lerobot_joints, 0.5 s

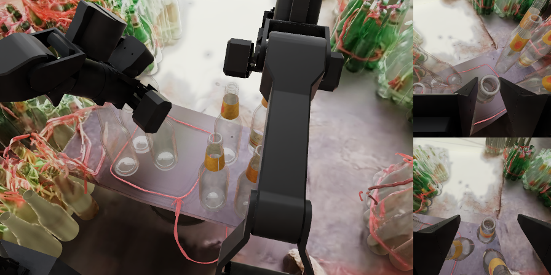R joints 4 95 97 -45 0 0, 459 -195 287, 73 6 -68, 8 -100 0, 86. L joints -30 86 82 -44 0 0, 356 23 243, 58 -34 -74, -50 -87 1, 26. Camera -13 -195 696, 55 16 -82, 29 -96 0
{"right_j1.pos": 4.2, "right_j2.pos": 94.9, "right_j3.pos": 97.5, "right_j4.pos": -45.5, "right_j5.pos": 0.0, "right_j6.pos": 0.0, "right_grip.pos": 100, "left_j1.pos": -30.1, "left_j2.pos": 86.3, "left_j3.pos": 81.9, "left_j4.pos": -43.5, "left_j5.pos": 0.4, "left_j6.pos": -0.4, "left_grip.pos": 30}

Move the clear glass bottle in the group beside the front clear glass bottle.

{"right_j1.pos": 4.2, "right_j2.pos": 94.9, "right_j3.pos": 97.5, "right_j4.pos": -45.5, "right_j5.pos": 0.0, "right_j6.pos": 0.0, "right_grip.pos": 100, "left_j1.pos": -30.1, "left_j2.pos": 87.5, "left_j3.pos": 91.0, "left_j4.pos": -50.7, "left_j5.pos": 0.4, "left_j6.pos": -0.4, "left_grip.pos": 0}
